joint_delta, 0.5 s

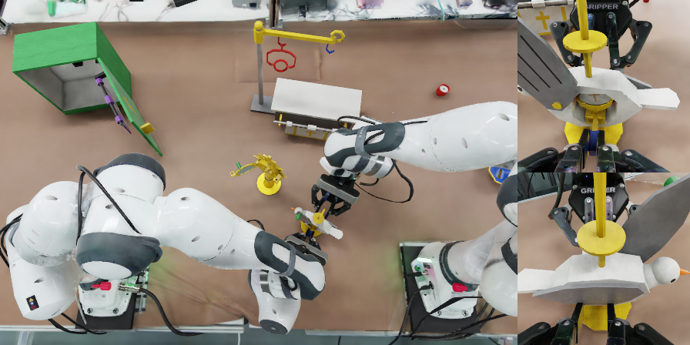R joints 55 15 -8 -144 60 127 -155, 154 -151 42, -61 35 -71, 49 87 0, 26. L joints -66 42 -31 -115 99 119 -141, 91 -114 28, 71 -36 -61, -47 -88 -1, 10. Camera -38 26 1051, 32 2 -95, 0 -100 -2

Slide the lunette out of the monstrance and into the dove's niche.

R503501499500502500499500 L498497504498498502499522
